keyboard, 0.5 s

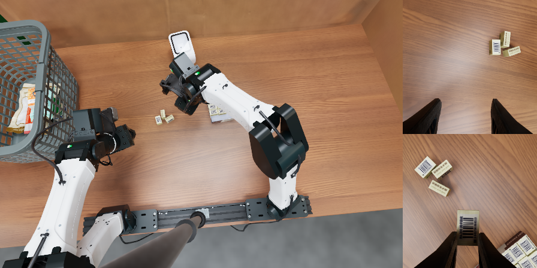R -66 712 351, -30 94 19, 49 -2 87, 19. L -253 694 224, 17 87 46, 92 -31 26, 45. Camera 824, -1 95 32, 100 1 0

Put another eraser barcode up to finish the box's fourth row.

R> d63 f10 w7 k2 q8 l1 x7 L> d31 f19 w29 k10 l3 x1
